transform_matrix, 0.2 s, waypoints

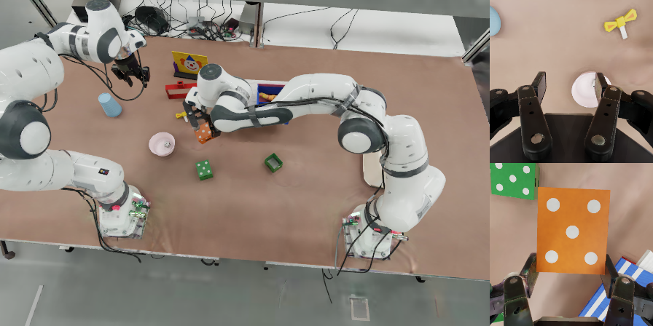R 292 167 191, 1 9 -100, 86 51 6, 60. L 416 473 285, 0 0 -100, 2 -100 0, 52. Camera -292 -4 1190, 40 2 -92, 8 -100 2
right matrix: -0.509 0.861 0.015 0.292 0.858 0.505 0.091 0.167 0.070 0.059 -0.996 0.191; gripper: 0.060
left matrix: 1.000 0.020 -0.005 0.416 0.020 -1.000 0.004 0.473 -0.005 -0.004 -1.000 0.285; gripper: 0.052

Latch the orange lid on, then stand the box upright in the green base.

right matrix: -0.505 0.850 0.151 0.281 0.855 0.516 -0.045 0.108 -0.116 0.106 -0.988 0.231; gripper: 0.020
